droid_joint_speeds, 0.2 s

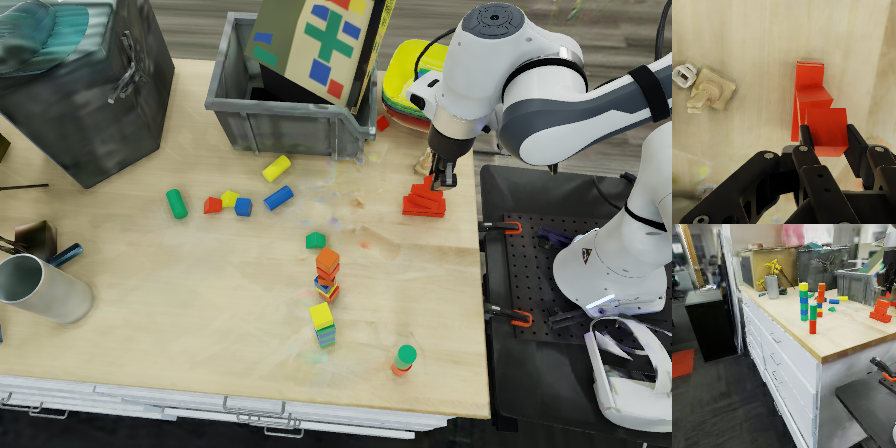R joints 4 -26 -22 -157 -11 132 -12, 354 -101 126, -1 1 -100, -4 100 1, 29. Camera 508 364 824, 4 -45 -89, -100 -8 0

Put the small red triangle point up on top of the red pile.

[0.00, 0.06, -0.02, -0.04, -0.01, 0.11, 0.00, 1.00]
